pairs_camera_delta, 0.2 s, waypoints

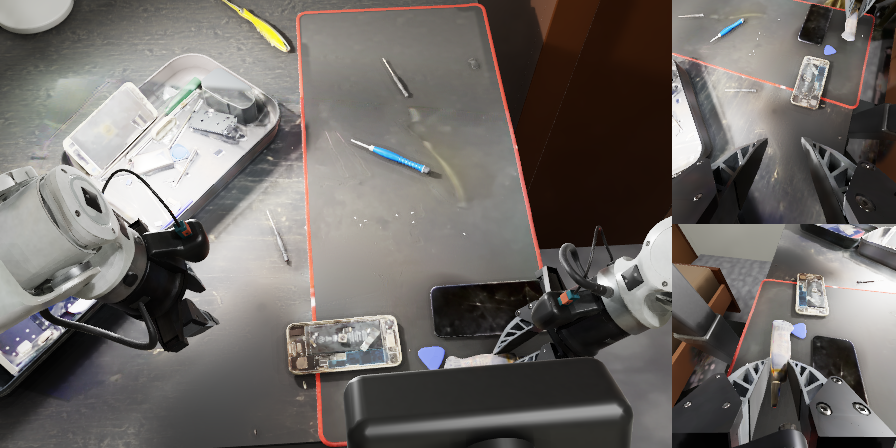R 202 159 915, -63 49 60, -18 -84 51, 19. L -150 90 867, 39 34 86, 39 79 -48, 41. Camera 910, 0 -52 -86

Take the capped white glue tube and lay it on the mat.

R: position x=+7 y=+6 z=+1 rotation rx=+0.1 ry=+0.5 rz=+0.9 grip=-14 | L: position x=-4 y=+2 z=-2 rotation rx=-0.1 ry=+0.0 rz=-0.2 grip=+1
